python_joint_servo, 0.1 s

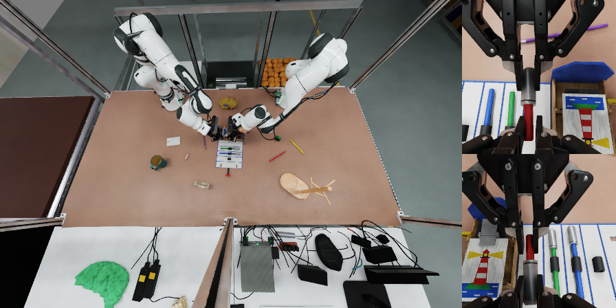R joints 48 15 -2 -129 77 156 -109, 403 -53 130, 3 61 -79, 100 -5 0, 17. L joints 5 35 -53 -124 12 165 43, 402 3 128, -4 -51 -86, -100 5 1, 15. Camera 859 38 1039, -33 -2 -94, 0 100 -2
right.servo_j([0.841, 0.256, -0.030, -2.244, 1.344, 2.721, -1.910])
right.gripper.move(0.017)
left.servo_j([0.085, 0.609, -0.920, -2.160, 0.212, 2.875, 0.756])
left.gripper.move(0.015)

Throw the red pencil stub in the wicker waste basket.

right.servo_j([0.841, 0.257, -0.031, -2.242, 1.343, 2.719, -1.909])
right.gripper.move(0.000)
left.servo_j([0.062, 0.606, -0.900, -2.142, 0.218, 2.863, 0.748])
left.gripper.move(0.000)
